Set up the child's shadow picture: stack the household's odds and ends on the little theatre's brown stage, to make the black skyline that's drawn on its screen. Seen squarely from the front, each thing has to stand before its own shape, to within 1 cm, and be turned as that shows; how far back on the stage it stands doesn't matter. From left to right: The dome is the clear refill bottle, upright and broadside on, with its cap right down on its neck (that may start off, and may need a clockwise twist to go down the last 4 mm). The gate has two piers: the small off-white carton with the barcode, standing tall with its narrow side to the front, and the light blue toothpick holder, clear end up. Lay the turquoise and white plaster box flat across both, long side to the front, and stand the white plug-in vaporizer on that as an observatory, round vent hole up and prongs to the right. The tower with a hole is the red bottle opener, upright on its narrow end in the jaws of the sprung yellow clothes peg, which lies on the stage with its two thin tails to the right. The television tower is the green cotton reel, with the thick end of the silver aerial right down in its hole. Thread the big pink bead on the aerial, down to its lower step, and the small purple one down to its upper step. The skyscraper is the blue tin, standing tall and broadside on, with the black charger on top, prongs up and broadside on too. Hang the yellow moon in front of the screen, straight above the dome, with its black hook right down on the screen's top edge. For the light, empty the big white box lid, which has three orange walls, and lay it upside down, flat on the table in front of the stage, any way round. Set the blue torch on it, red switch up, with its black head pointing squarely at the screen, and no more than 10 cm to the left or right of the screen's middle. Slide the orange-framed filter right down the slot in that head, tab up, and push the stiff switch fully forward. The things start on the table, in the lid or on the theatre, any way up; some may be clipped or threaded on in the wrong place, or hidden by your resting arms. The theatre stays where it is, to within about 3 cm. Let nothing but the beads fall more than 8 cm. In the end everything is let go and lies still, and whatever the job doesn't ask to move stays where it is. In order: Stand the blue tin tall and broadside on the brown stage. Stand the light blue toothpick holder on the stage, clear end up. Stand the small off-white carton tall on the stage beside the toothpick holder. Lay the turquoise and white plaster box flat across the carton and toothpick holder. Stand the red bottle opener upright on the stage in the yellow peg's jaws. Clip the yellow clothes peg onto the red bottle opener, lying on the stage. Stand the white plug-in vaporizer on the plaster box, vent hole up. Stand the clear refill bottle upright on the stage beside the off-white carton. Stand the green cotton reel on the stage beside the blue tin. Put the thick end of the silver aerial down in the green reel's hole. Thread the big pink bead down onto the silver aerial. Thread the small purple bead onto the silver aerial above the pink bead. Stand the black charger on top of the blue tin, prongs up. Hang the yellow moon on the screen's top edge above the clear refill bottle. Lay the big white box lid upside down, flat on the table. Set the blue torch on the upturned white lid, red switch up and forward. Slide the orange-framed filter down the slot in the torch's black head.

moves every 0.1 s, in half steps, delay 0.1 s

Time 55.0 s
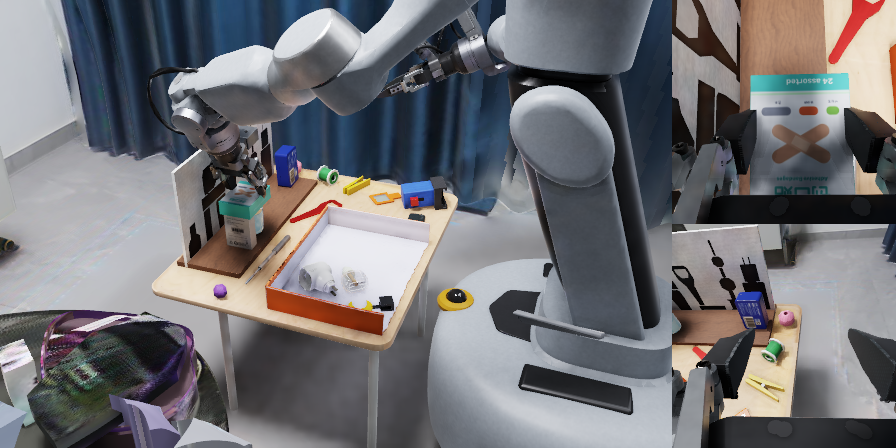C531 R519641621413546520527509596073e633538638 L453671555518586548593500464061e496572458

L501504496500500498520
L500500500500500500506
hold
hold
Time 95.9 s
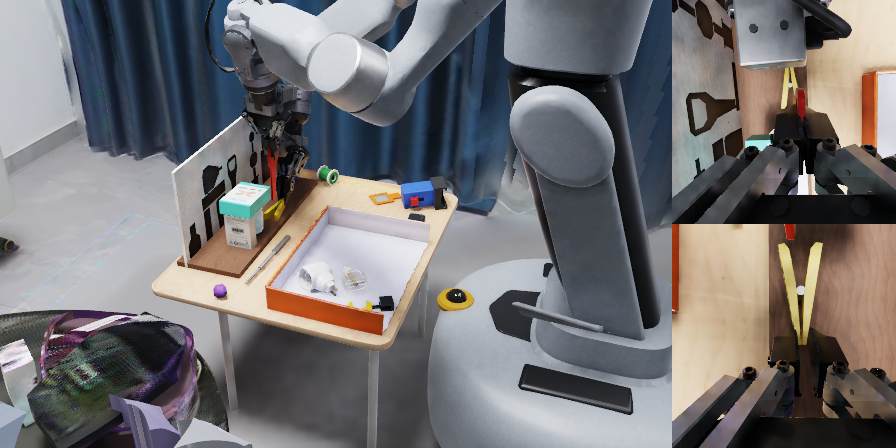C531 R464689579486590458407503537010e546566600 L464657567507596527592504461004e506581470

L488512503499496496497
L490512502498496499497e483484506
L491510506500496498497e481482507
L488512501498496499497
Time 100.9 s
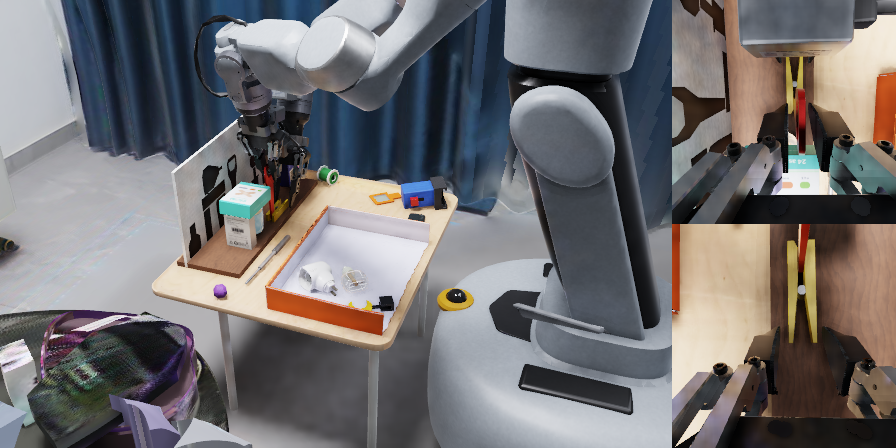C531 R464689579486590458407503537034e547566602 L461667567510596526594500465018e502577474

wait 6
R502480510
R504462517
R515446527494504501500
R525440525488508503500
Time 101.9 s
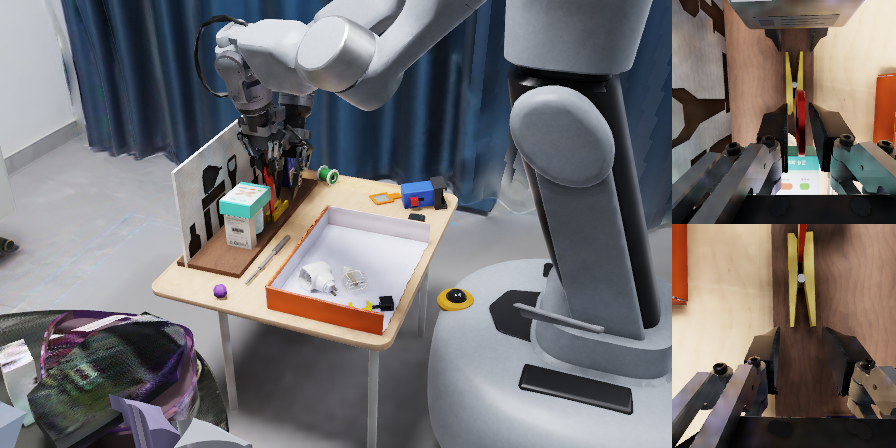C531 R466686582486590458408503538034e549565606 L461667567510596526594500465018e502577474

R534446529490510502500
R541454523491514506500
R544456518492518510500
R553460522492520510500
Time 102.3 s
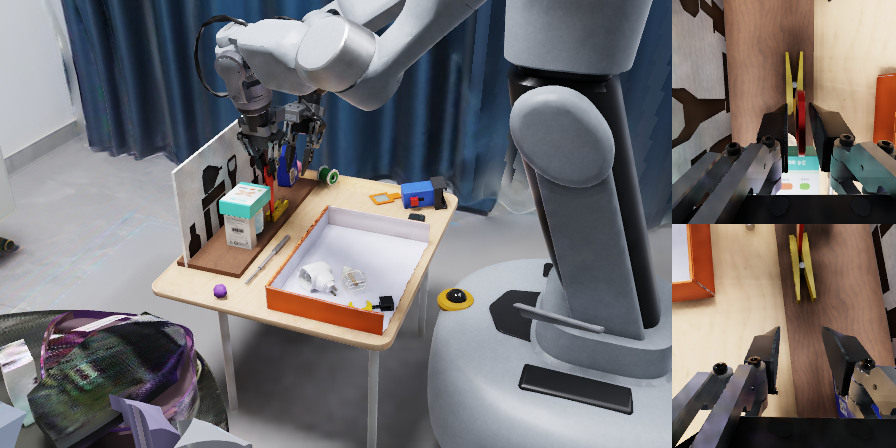C531 R473674590477586454413503548034e566560624 L461667567510596526594500465018e502577474

R558452525502518518500 L499480494e486488485
R565448529512518524500 L495458489e479482474
R567450520516508521500 L488438484504502501500
R560456510516498516500e593468526 L497432486509504502500
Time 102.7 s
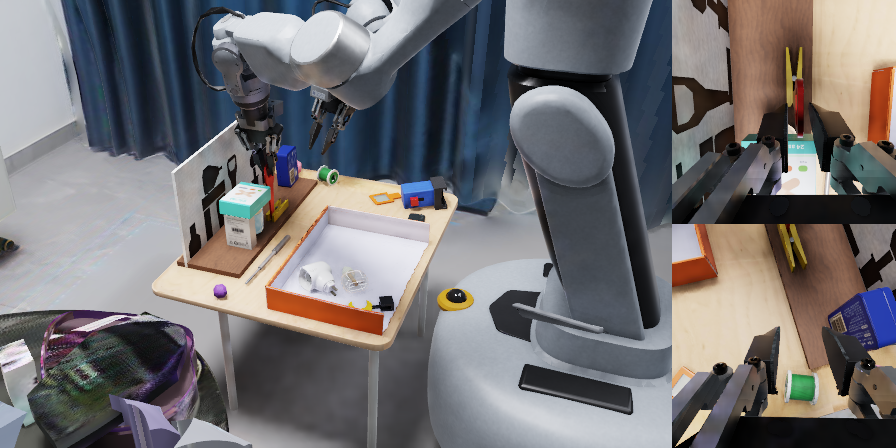C531 R485665600460584464422488561034e591554636 L461662565510596526594499465018e500575470

R546460509516496515500e574472517 L497436486509504502500
R548464517516494513500 L505448486515508502540
R551464522517490510500 L508460482521510503540
R554464526517490510500 L511470470523510502540
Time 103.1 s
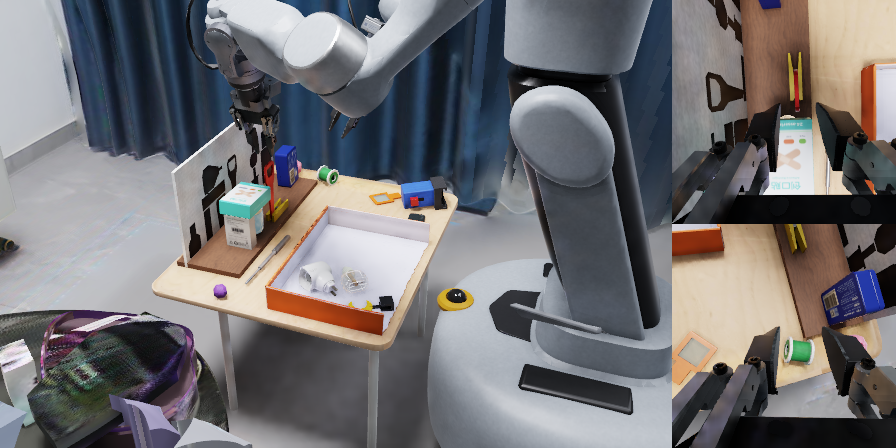C531 R495657606452584474422472556034e606546641 L460650562510594534592504461039e498574460

R538478511510492506500 L511478485515506502534
R540480511502494501500 L513486486515506500522
R546470519502496501500 L518490481522508499511
R557468537504496501500 L515500461522506499500
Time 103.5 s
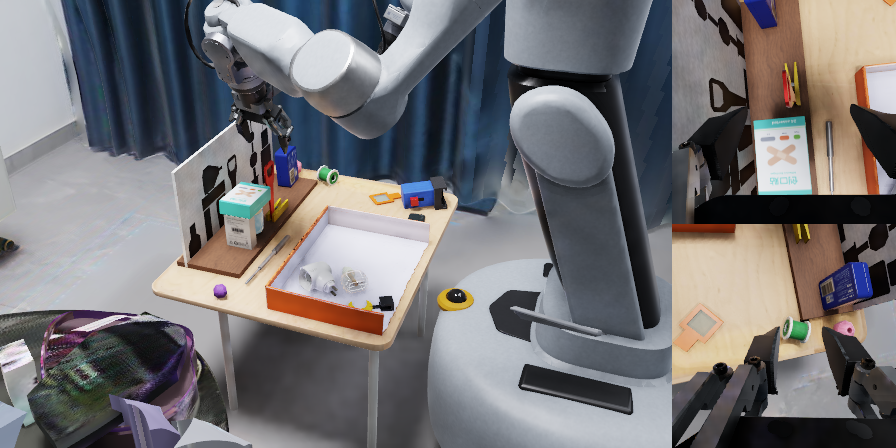C531 R503651610449583477421465551034e615538643 L462646558511588545590511457080e502576449

R537476517 L513498476514504499500
R538478519 L515498484515502494500
R547470521 L516498482523500492500
R556466533 L514512464520498491500
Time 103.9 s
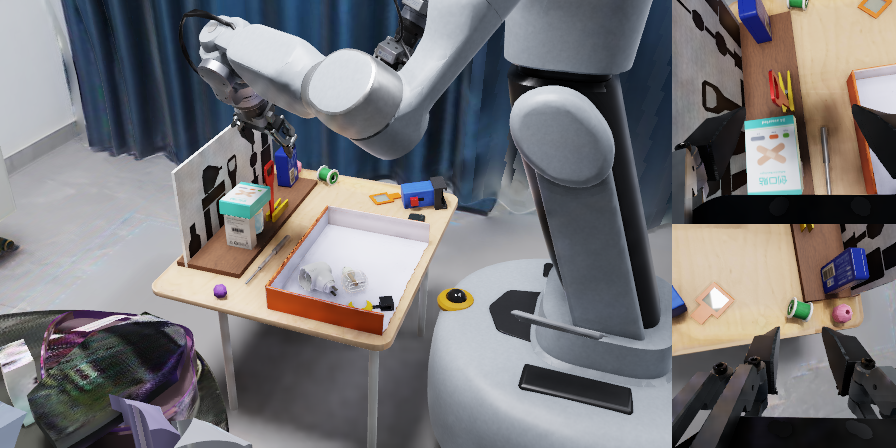C531 R512645616449583477420464549034e622529644 L465646553514581557589515456082e507579439

R536478520 L513508476513500493500
R514494505 L513508476511492487500
R501500496 L518510467515482476500
L521524453506474474500
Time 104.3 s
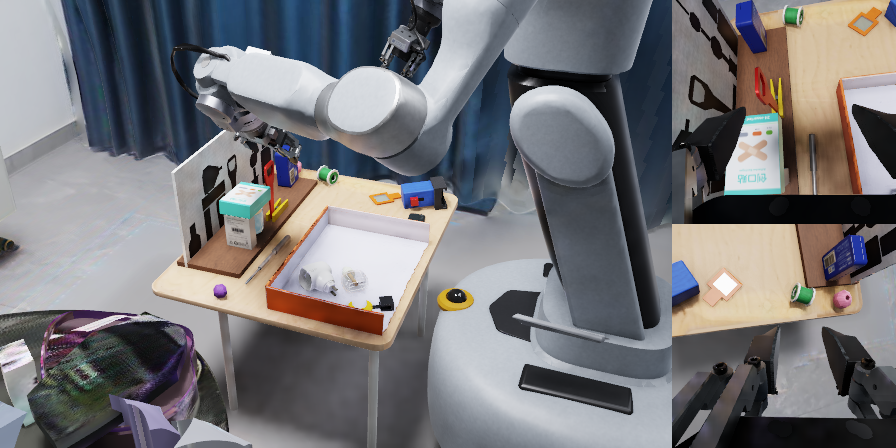C531 R518641620449583478420464549034e627522644 L468647548519572567592511462082e513581431

L520524458499470478500
L524516465493470481500
L522516466490468484500
L523516468487468489500
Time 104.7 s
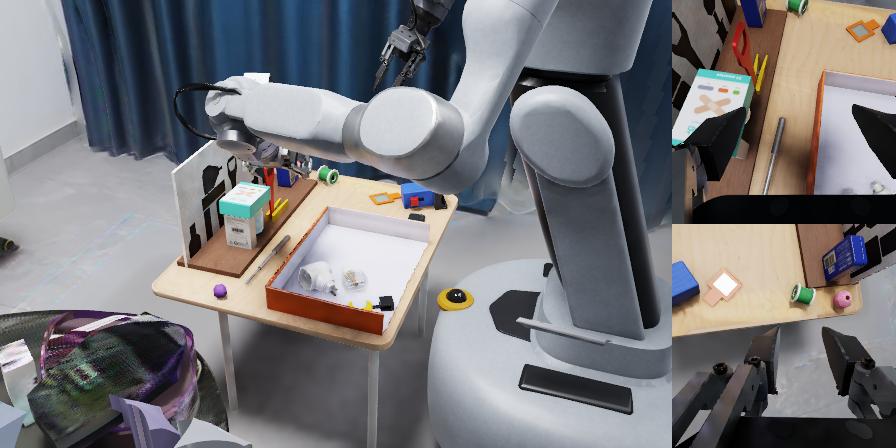C531 R518641620449583478420464549034e627522644 L472653539515572568599495484082e522583424

L525518467483470490500
L526516471484470492500
L523516469482470494500
L527518468480472495500e440424441
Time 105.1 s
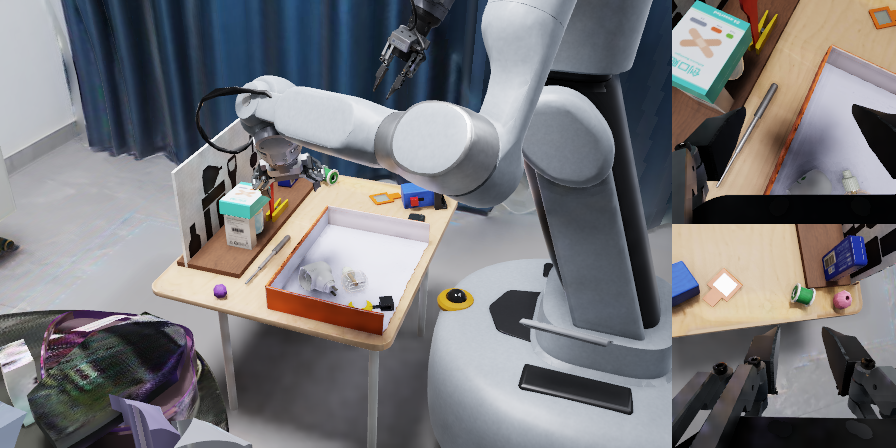C531 R518641620449583478420464549034e627522644 L475658531504580560599488509082e528583419

L524516471479472497500e368364432
L519530444469470500500e349348455
L530544431462466497500e383380486
L533548426461464500500e416418509
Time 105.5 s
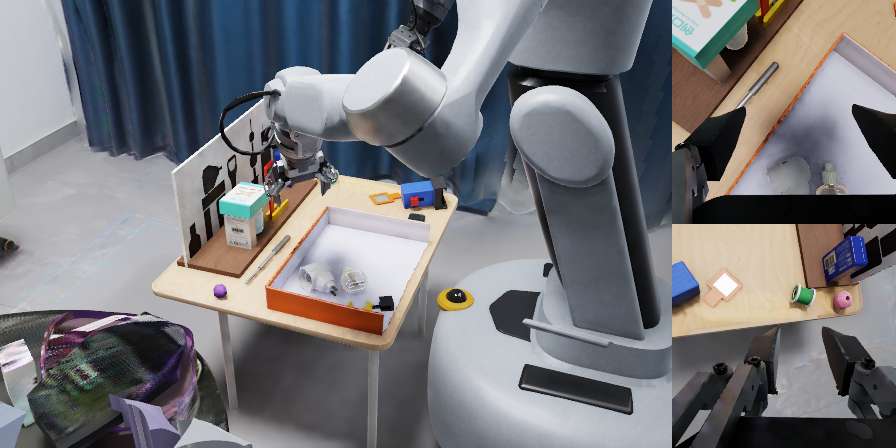C531 R518641620449583477420464549034e627522644 L479661528495586550595488530082e514568412

L532542436465468500500e446458522
L531534457473476500500
L522528472478482501500
L521524478484486500500e485506524
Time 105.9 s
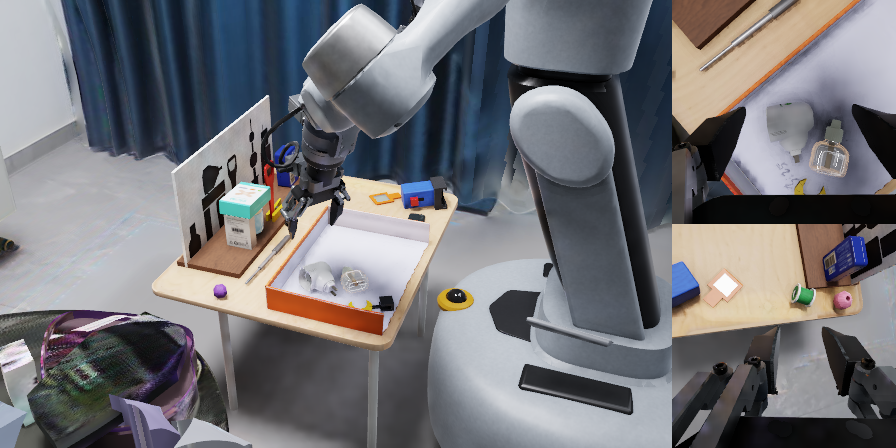C531 R518641620449583477420464549034e627522644 L483669517486595528586497551082e504560415

L511522485488490501500
L503522487490490502500
L506522490492492500500
L508518492494494500500e475486523
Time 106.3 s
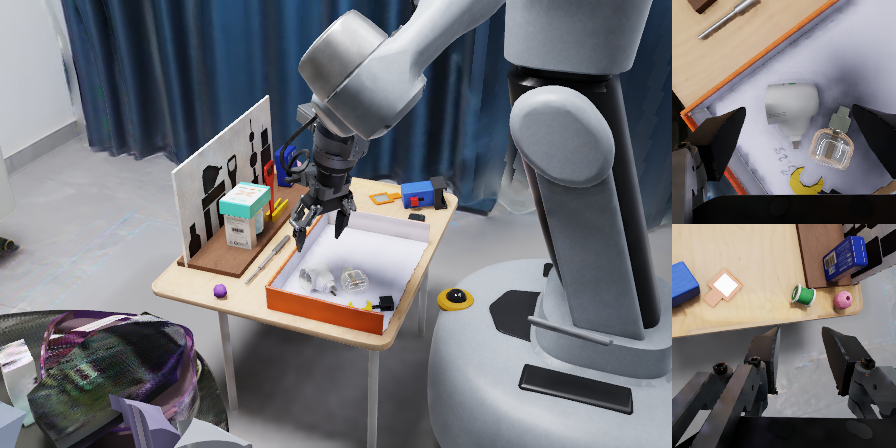C531 R518642620449583477420464549034e627522644 L486674513483597516581504559082e502562421

L502514493494494501500e467478525
L498512492494496501500
L502514493496494499500
L502514491494494500500e481490521
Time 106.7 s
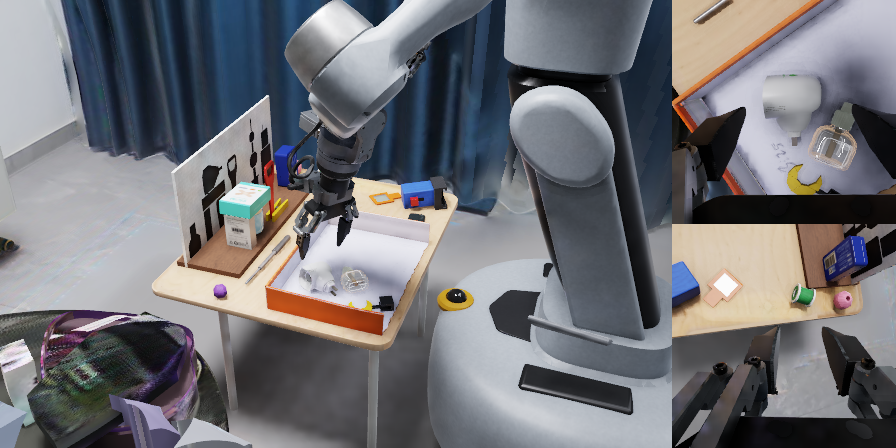C531 R518642620449583477420464549034e627522644 L487677511482598511578507562082e498561425

L505510495e473480523
hold
hold
hold
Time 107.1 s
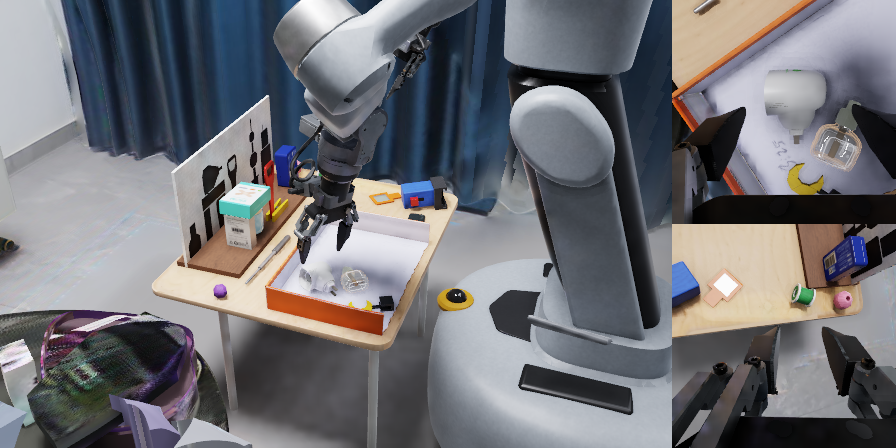C531 R518642620449583477420464549034e627522644 L487678510482598509577509563082e495559428

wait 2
L498520500
L494534501499498502500
L493538498
L496526499e483492529
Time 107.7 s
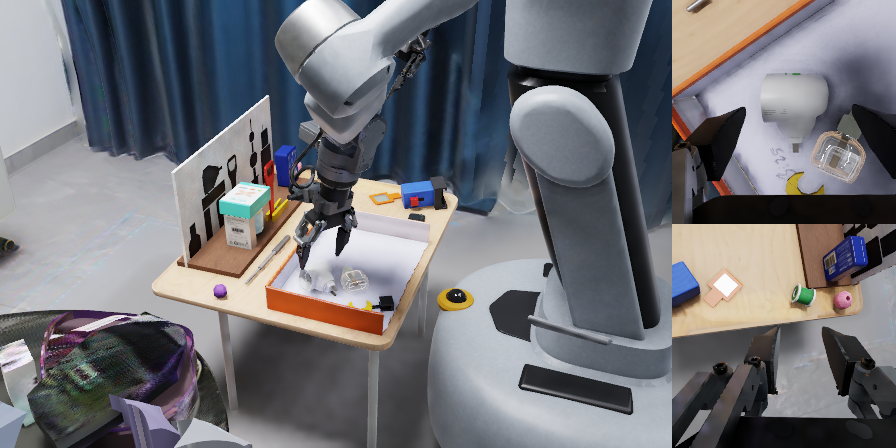C531 R518642620449583477420464549034e627522644 L486683511481598508576509564082e495560430

L493522498e478484528
L490516500
L495518497
L498516499
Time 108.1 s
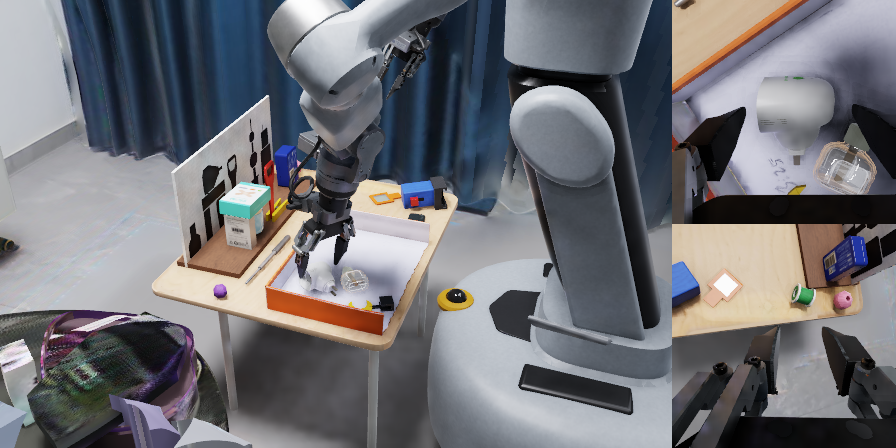C531 R518642620449583477420464549034e627522644 L485687511481598508576510564082e492559435

L500516500e488494519
L498516500e487490522
L494508500
L495504497
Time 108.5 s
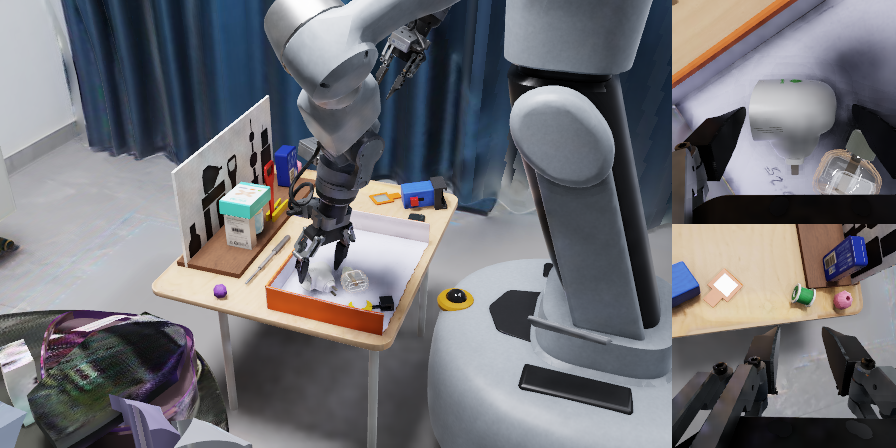C531 R518642620449583477420464549034e627522644 L485690511481598508576510564082e491559438

L498504500
L500504502500500500460e493494512
L500502500500500500460e492494510
L498500500500500500460
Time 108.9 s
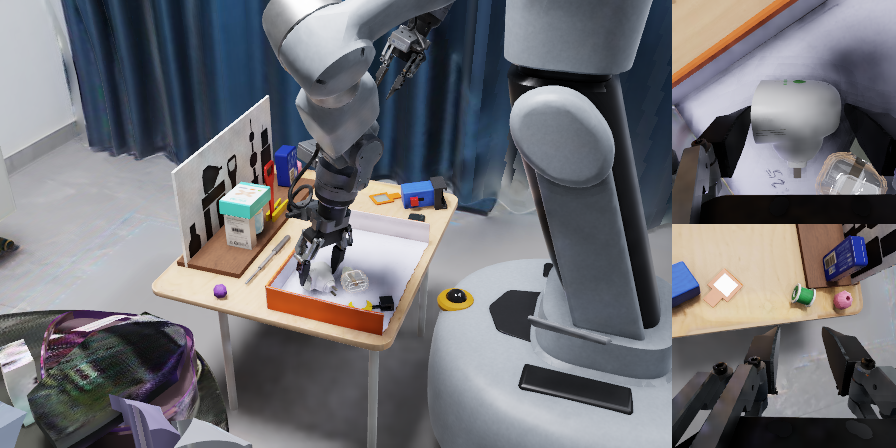C531 R518642620449583477420464549034e627522644 L485691511481598508576510564063e490559439

L500500500500500500460
L500500500500500500460
L500500500500500500460
hold
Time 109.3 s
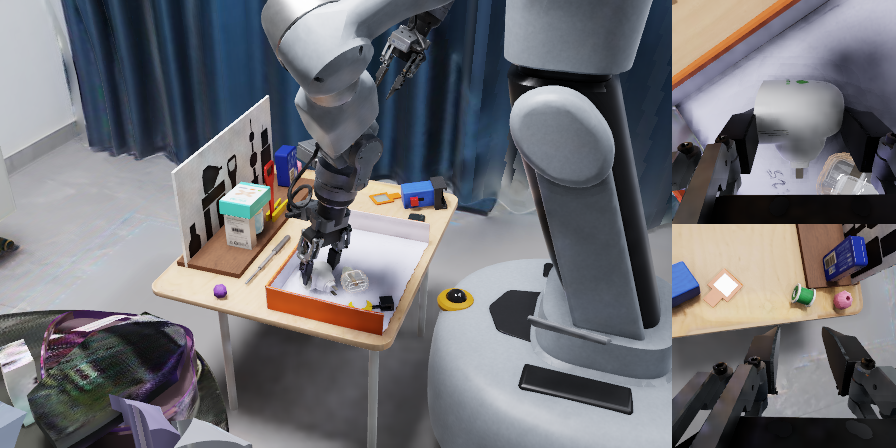C531 R518642620449583477420464549034e627522644 L485691511481598508576510564055e490558439

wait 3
R495494470490508500526 L500482500
R489488441479516499526 L500464502502498500490
R490490445483510498518 L499466504
R490490451482510500505 L501456514516492496490
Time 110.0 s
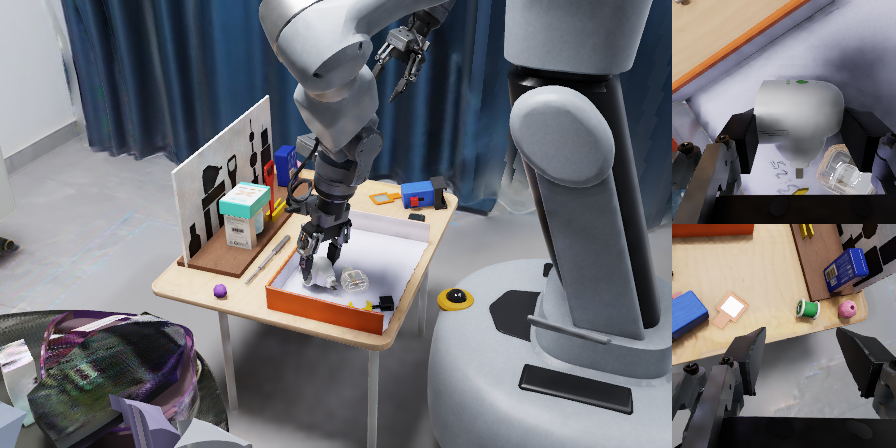C531 R517640613448581474424470557058e627523644 L485687511481598508576509565055e490556436

R487488450475516500500 L505438519525484492490
R494494460483510498500 L500450515517488496490
R493492463483512498500 L506456532521490495490
R488488453475518500500 L512452538529484491490
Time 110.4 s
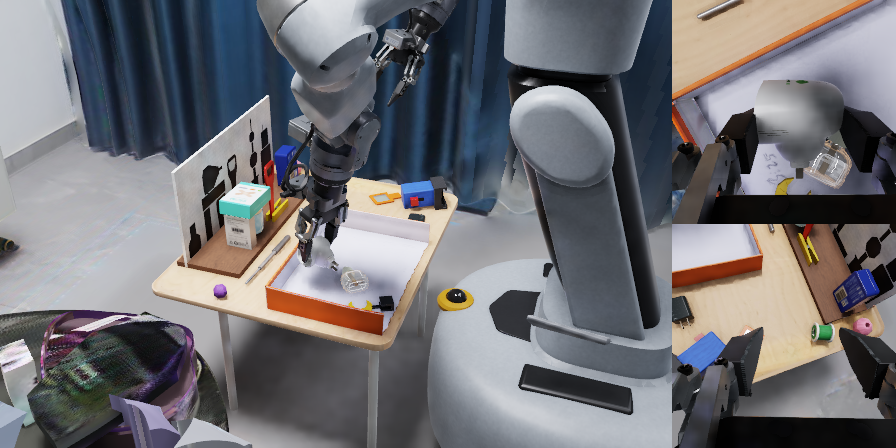C531 R515639604446578467429480568060e626525644 L485677514484597520570497571055e491551428

R488490443473518499500 L505450538531480492490
R488492445473518499500 L513454544533482492490
R487492448471518499500 L515460542533482490490
R489492447470518497500 L510462541531480490490
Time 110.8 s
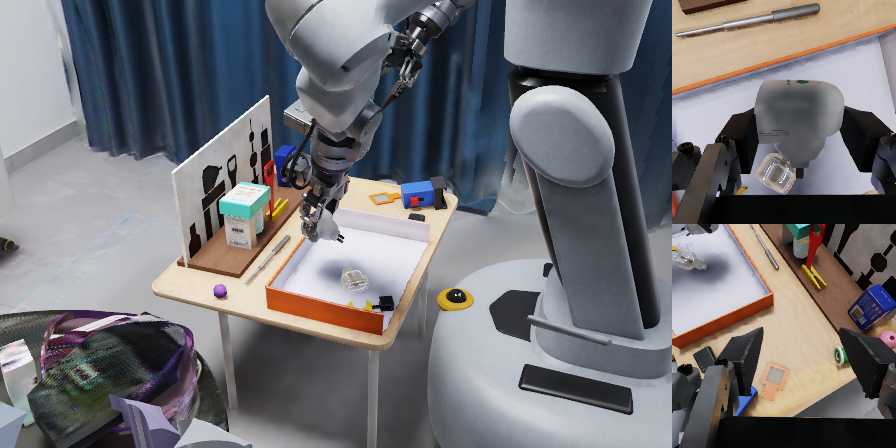C531 R513637593442570460440496580060e625527644 L487668523485591539559476577055e494549419

R487494450472520497500 L511466543531480492490
R486494446473520499500 L513468544531482492490
R485494440471518499500 L513472542531482490490
R484496438471518499500 L509470543531482490490
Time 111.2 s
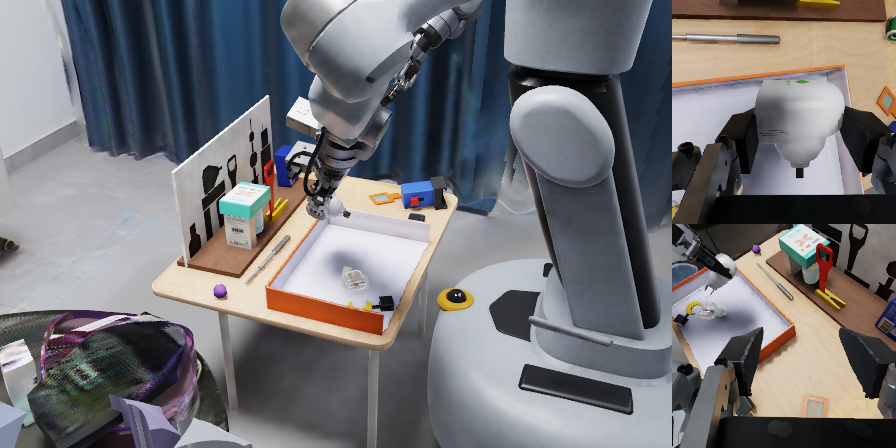C531 R509635582436562454452515587060e624532643 L488661532484580557545455577055e499551414

R476506438473518499500e494554485 L508474541529482491490
R471512435472516497500e491566480 L508476539527482491490e526530489
R475508459481512499500 L507484527519488495490e523524492
R489504490496506501500 L505484530521486495490
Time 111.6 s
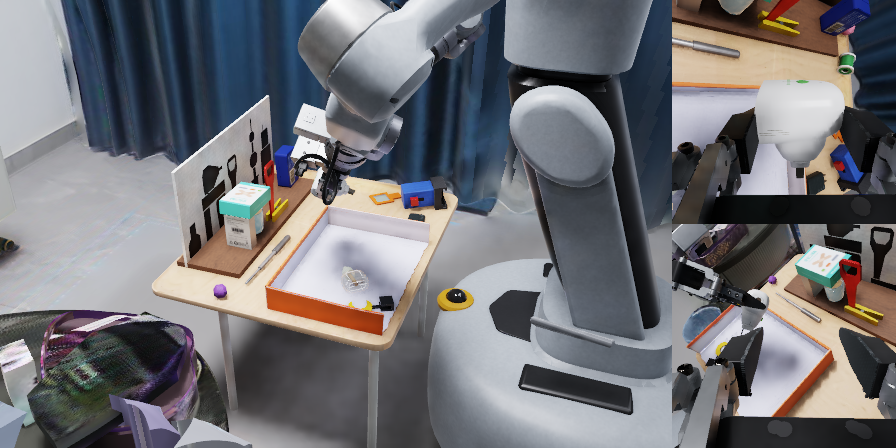C531 R504636569431553450463533587060e622542640 L490655540480569570533437571055e503555412

R497504505 L504478542527482491490
L510476549531482490490
L511476551531480492490
L510478549529480491490
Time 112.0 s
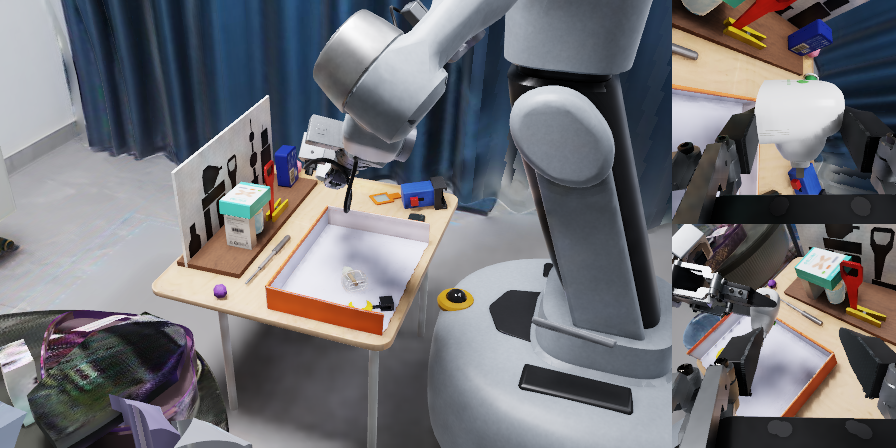C531 R504637568430553451464533587060e621544640 L491650550474554580520422560055e507561413

L512478547525484492490
L502482533517488496490
L503486528514492497490e523530509
L502488526512494497490e521528509
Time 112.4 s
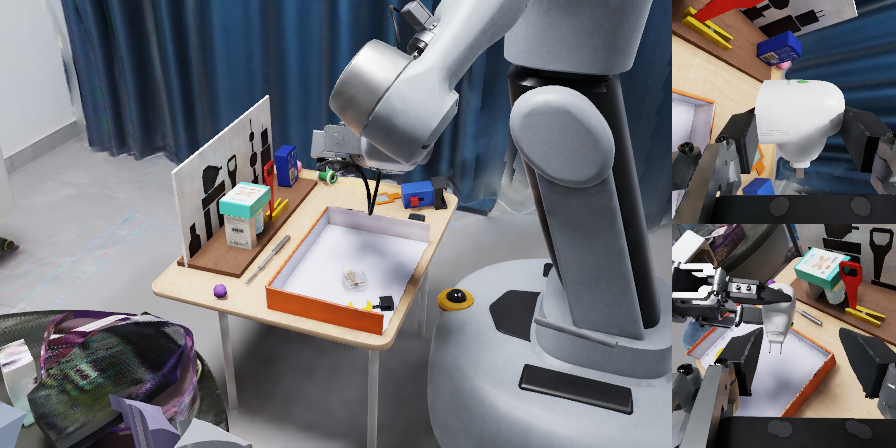C531 R504637568430553451464533587060e622544640 L493646558468542585511413548055e511568416

L504488524510494498490
L500490516508494498490
L501492514508496498490
L501494512506496499490
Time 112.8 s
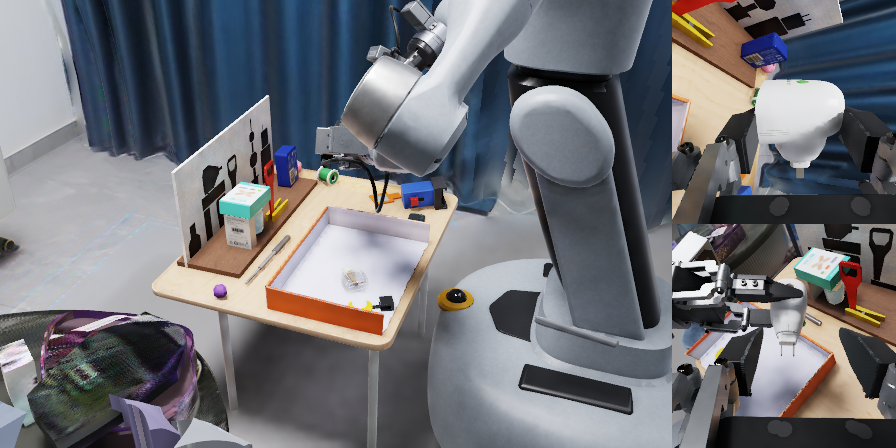C531 R504637568430553452464533587060e622544640 L494643562465537586507410542055e513573418

L499494513506496499490
L500490515506496499490
L501494512504496499490
L502496508
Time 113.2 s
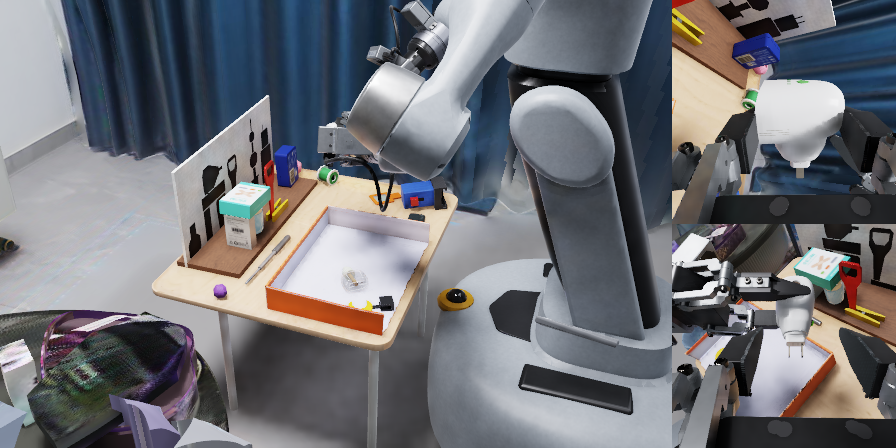C531 R504637568430553452464533587060e622544640 L494642565463534586505408539055e515575419

Le512506497
Le509506496
hold
hold
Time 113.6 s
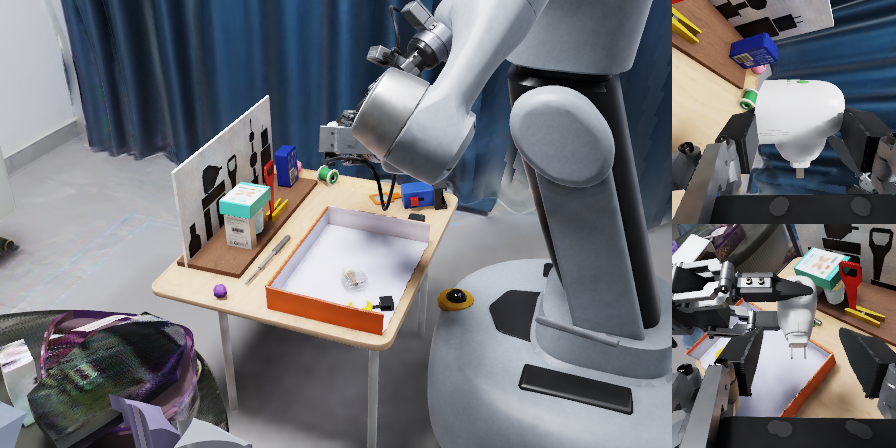C531 R504637568430553452464533587060e621544640 L494642565463534586505408538055e516576419

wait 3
R482512486500496500500
R467522475
R463520476498496500500
R477516489
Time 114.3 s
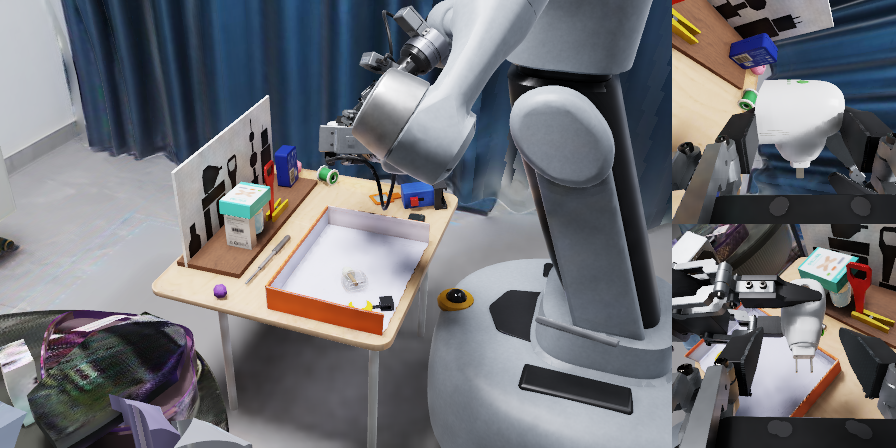C531 R499639565431552450462534586060e618549638 L494642566463534586505408538055e516576419

R482516492
R485516489
R485514489
R488512495
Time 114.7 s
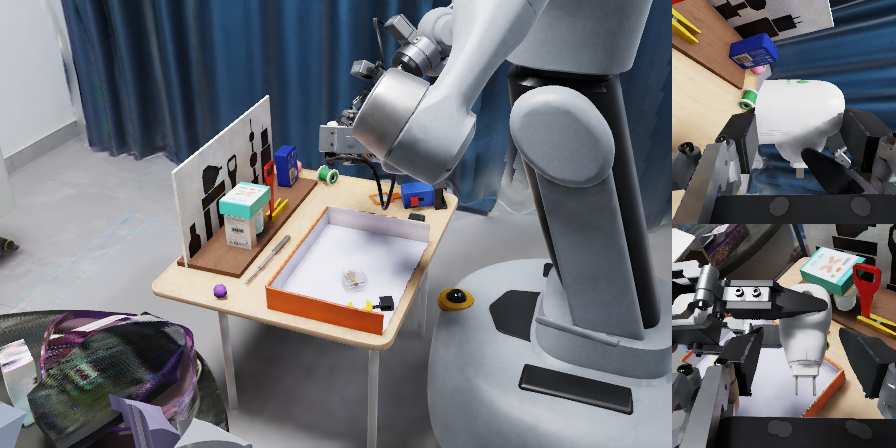C531 R496642562432552449462534586060e615553637 L494642566463534586505408538055e516576419

R491506498
R493506498
R490508494
R492508494
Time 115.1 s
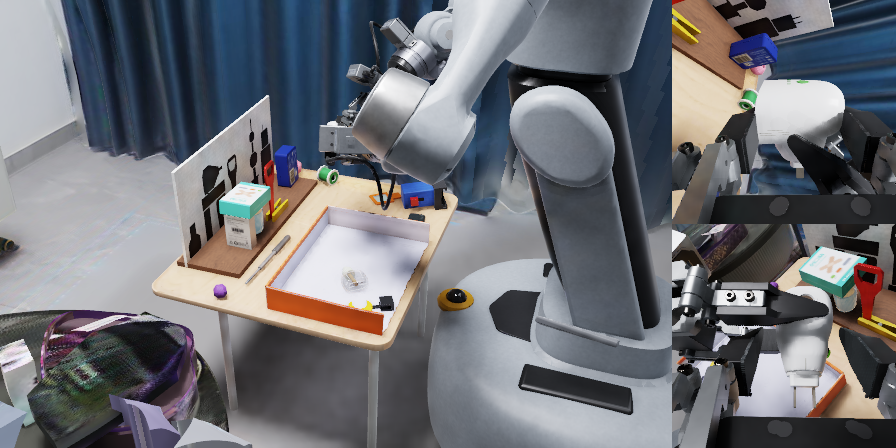C531 R494643561431552449462534586060e613555636 L494642566463534586505408538055e516576419

R493506496
R493506498
R496504499500500500460
R499504502500500500460
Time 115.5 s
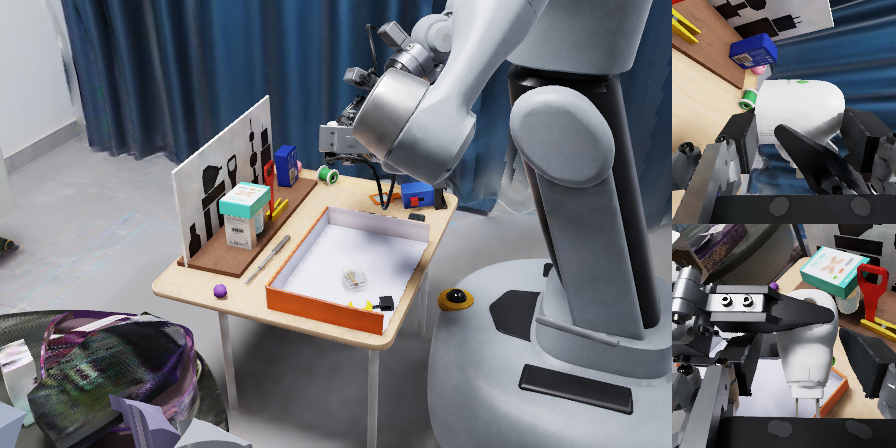C531 R492644560431552449462534586055e612557635 L494642566463534586505408538055e516576419

R500502502500500500460
R501500498500498500461
R501500498500498500461
R501500498500498500461
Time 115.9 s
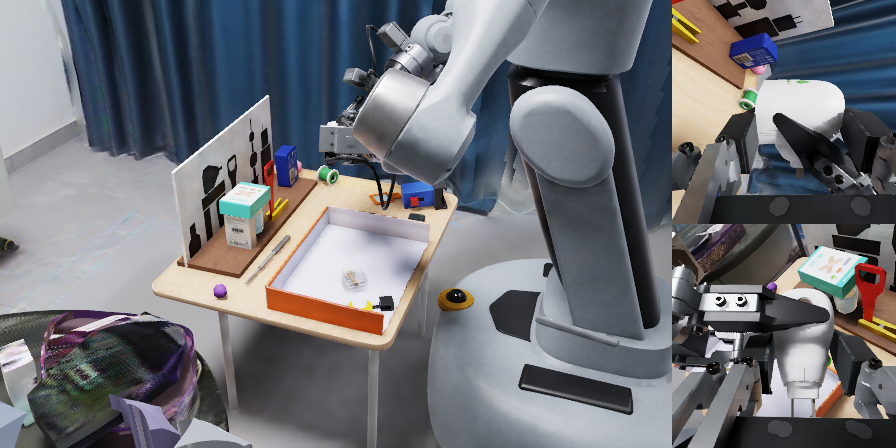C531 R492645560431552449462534586040e612557635 L494642566463534586505408538055e516576419

hold
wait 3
L500500500500500500518
L500500500500500500518
L500500500500500500516
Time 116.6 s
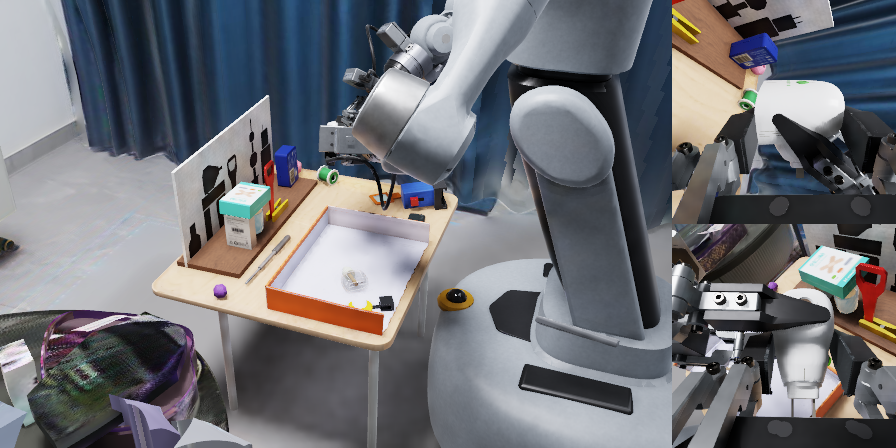C531 R492645560432552449461534586040e612557635 L494642566463534586505408538061e516576419

L500500500500500500505
hold
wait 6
L508492482
L514486464
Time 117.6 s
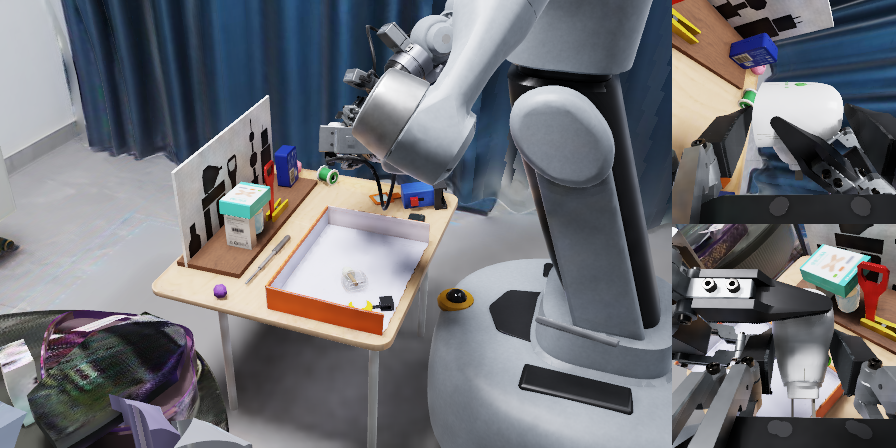C531 R492645560432552449461534586040e612557635 L494641565463534586505408538072e516575418

L519484444
L523482436
L519482437
L504490441498498499500e527470450
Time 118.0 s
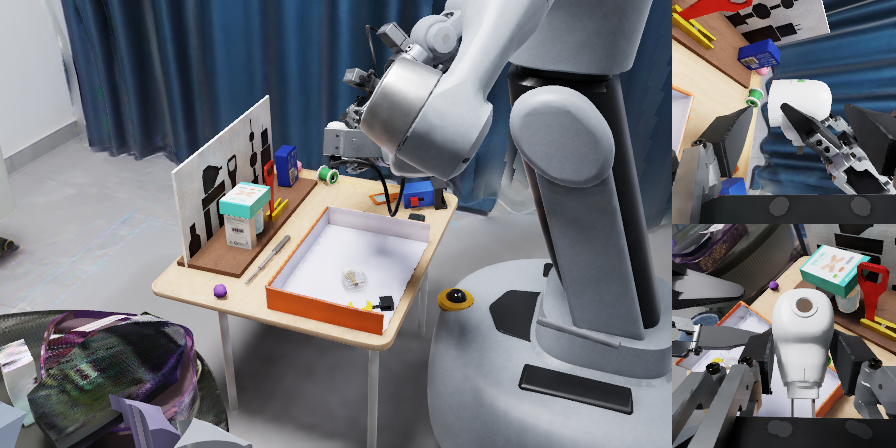C531 R492645560432552449461534586040e612557635 L496638553462534586505408538072e518569409

L488496437496496499500e527468452
L479498431494496500500
L487498456
R478502493504492501490 L484500459496498501500
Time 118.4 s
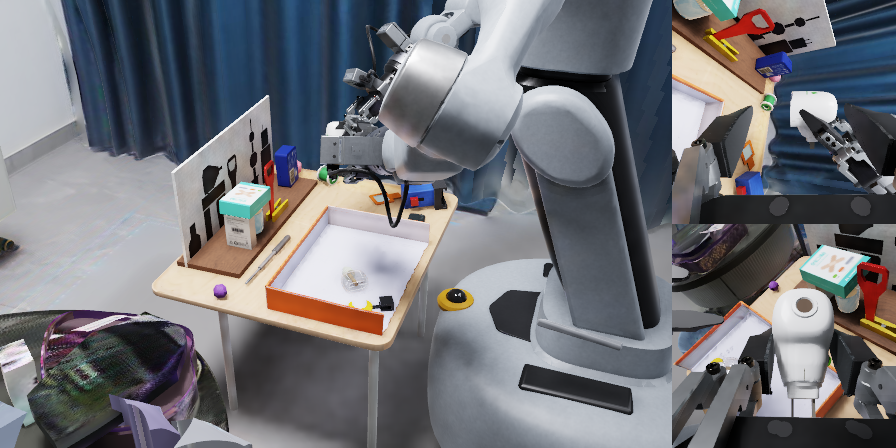C531 R492645560432552449461534586040e611557635 L494637540461537584505409542072e522561400

R457504484509484502490 L478502446496496499500
R444504483509482504490 L468506432494494500500
R465508492507488502490 L484502459
R472510495506488500490 L482502459496498501500
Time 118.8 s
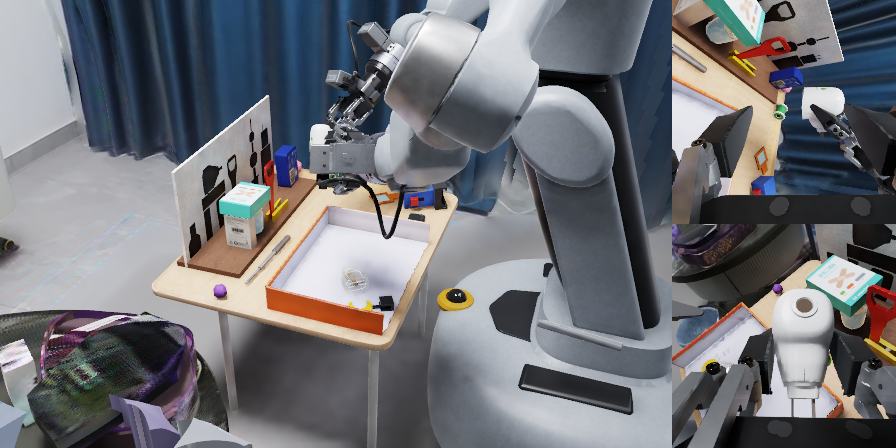C531 R484645557436553445452529583040e604560634 L489637530458539582504410544072e523554394

R471514491508482500490 L474504445494496500500
R460508489509480504490 L465506433492494500500e519464470
R474508496507488502490 L480502460e516480482
R477510498508488500490 L479504458494498501500
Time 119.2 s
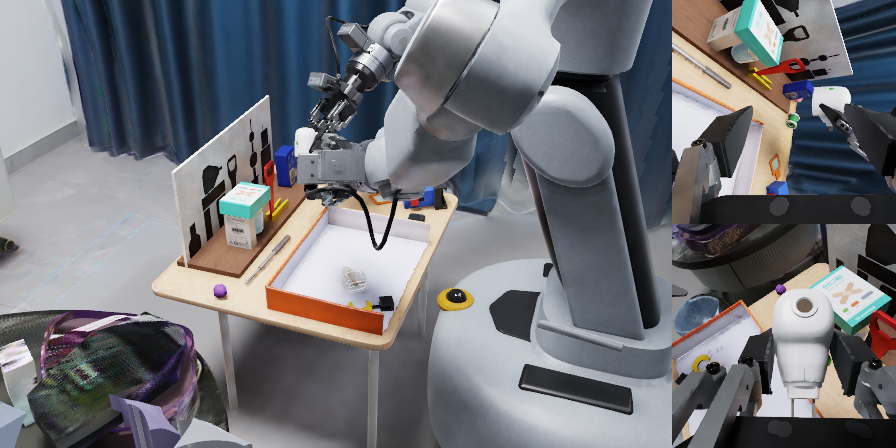C531 R477645555441555440442523578040e595562632 L483638519456542579503412548072e525548390

R475512490510482500490 L473506443494496500500
R462506489509480504490 L462506431492494502500
R476508496507486502490 L477506456494498501500
R479512499506488500490 L479506458496498499500
